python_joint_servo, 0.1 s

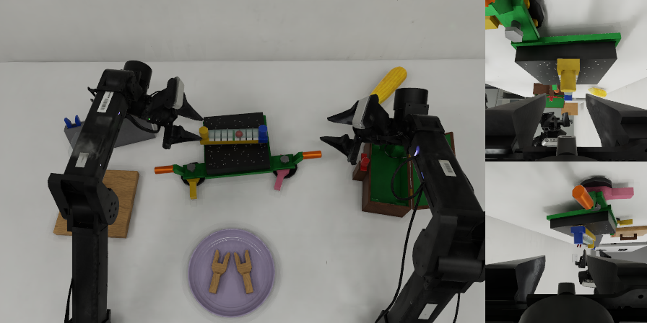R joints -5 109 90 -39 -58 -56, 456 -203 151, 34 83 -44, -92 38 0, 54. L joints -7 141 140 -80 52 79, 478 108 125, -1 -79 -61, 100 0 -1, 53. Camera -18 -20 885, 47 2 -88, 1 -100 -2
right.servo_j([-0.085, 1.909, 1.567, -0.678, -1.014, -0.977])
right.gripper.move(0.054)
left.servo_j([-0.114, 2.462, 2.442, -1.404, 0.908, 1.379])
left.gripper.move(0.053)

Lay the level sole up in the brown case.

left.servo_j([-0.120, 2.453, 2.418, -1.372, 0.904, 1.365])
left.gripper.move(0.054)
